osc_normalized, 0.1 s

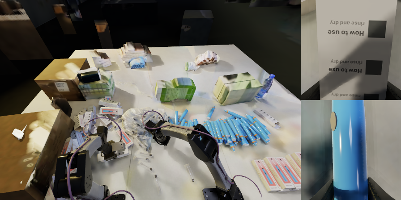R 333 -32 28, 24 -20 -95, -58 -81 3, 28. L 251 293 45, 8 -23 -97, -97 -26 -2, 49. Camera -98 61 882, 70 -2 -71, -5 -100 -2

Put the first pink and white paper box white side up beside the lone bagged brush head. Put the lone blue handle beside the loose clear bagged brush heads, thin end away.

[-0.024, -0.005, 0.046, 0.000, 0.000, 0.000, 0.46, 0.001, 0.002, 0.024, 0.000, 0.000, 0.000, 0.01]
